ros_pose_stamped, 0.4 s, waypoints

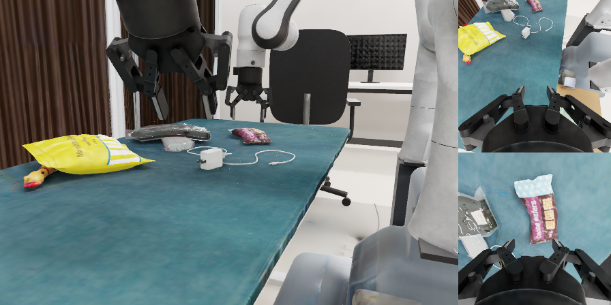R 510 -246 83, 2 4 -100, -88 -47 -4, 85. L 347 441 196, 9 -53 -84, -97 -22 4, 51. Camera 124 833 244, 37 -90 -23, -92 -39 0
right_pose: {position: {x: 0.5104, y: -0.2461, z: 0.0826}, orientation: {x: -0.857, y: 0.515, z: 0.000, w: 0.021}}
right_gripper: {position: 0.0849}
left_pose: {position: {x: 0.3467, y: 0.4407, z: 0.1957}, orientation: {x: 0.753, y: -0.595, z: 0.207, w: 0.189}}
left_gripper: {position: 0.0505}

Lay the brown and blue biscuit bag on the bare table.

right_pose: {position: {x: 0.5088, y: -0.2798, z: 0.0847}, orientation: {x: -0.885, y: 0.465, z: 0.007, w: 0.003}}
right_gripper: {position: 0.0850}
left_pose: {position: {x: 0.3220, y: 0.4908, z: 0.2128}, orientation: {x: 0.785, y: -0.563, z: 0.204, w: 0.156}}
